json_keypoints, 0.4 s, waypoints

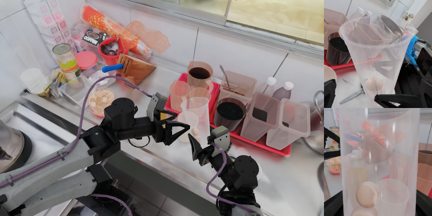R 280 -7 220, 57 82 -2, 82 -57 -1, 68. L 254 62 273, 69 -71 -15, -56 -66 51, 89. Camera -60 -49 767, 54 29 -79, 48 -88 0
{"right": {"points": [210.7, -105.2, 222.1, 243.7, 18.3, 220.6, 315.6, -32.2, 220.0]}, "left": {"points": [171.2, 146.9, 291.0, 223.9, 26.5, 300.3, 284.5, 97.9, 244.9]}}

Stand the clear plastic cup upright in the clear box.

{"right": {"points": [210.8, -105.1, 222.6, 244.5, 17.9, 221.4, 314.8, -31.4, 221.0]}, "left": {"points": [200.0, 121.7, 288.3, 255.4, 2.7, 300.1, 315.2, 75.1, 244.3]}}
